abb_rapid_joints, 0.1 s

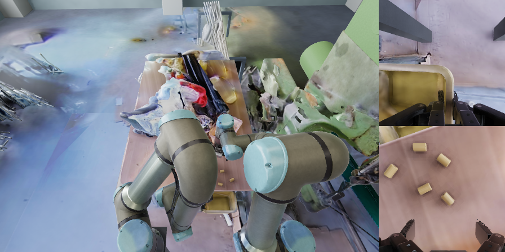R joints 99 -73 125 -142 -91 29, 437 -73 61, 0 0 -100, 33 94 0, 87. L joints 22 -55 157 -205 -95 -68, 219 21 -44, 0 -24 -97, 0 97 -24, 12. Camera -118 79 1039, 62 1 -78, 0 -100 -1
T_ROB_R: MoveAbsJ [99.1,-73.4,124.7,-141.6,-90.8,29.1], vmax, fine, tool0;
T_ROB_R: g_MoveTo 87.4;
T_ROB_L: MoveAbsJ [21.5,-55.4,156.9,-205.2,-95.1,-68.4], vmax, fine, tool0;
T_ROB_L: g_MoveTo 12.2;

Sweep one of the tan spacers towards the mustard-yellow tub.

T_ROB_R: MoveAbsJ [99.1,-72.7,124.8,-142.5,-90.8,29.2], vmax, fine, tool0;
T_ROB_R: g_MoveTo 47.6;
T_ROB_L: g_MoveTo 0.3;
